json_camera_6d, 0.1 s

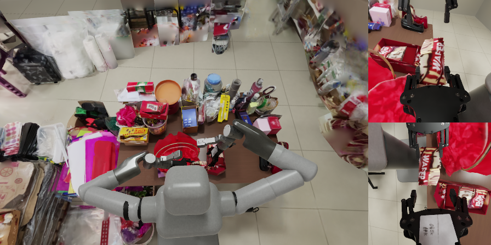R 144 204 1095, -37 63 69, -5 -75 66, 69. L 48 258 1142, 95 16 27, 5 77 -63, 50. Camera 1334, -1 -49 -87
{"right": {"position": [0.144, 0.204, 1.095], "rotation": [-0.928, -0.210, -0.307, -0.048, -0.752, 0.658], "gripper": 0.069}, "left": {"position": [0.048, 0.258, 1.142], "rotation": [0.310, -0.614, -0.726, 0.052, 0.773, -0.632], "gripper": 0.050}}

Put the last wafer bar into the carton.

{"right": {"position": [0.144, 0.204, 1.095], "rotation": [-0.929, -0.209, -0.307, -0.048, -0.753, 0.657], "gripper": 0.070}, "left": {"position": [0.079, 0.249, 1.139], "rotation": [0.342, -0.608, -0.717, 0.039, 0.771, -0.636], "gripper": 0.044}}
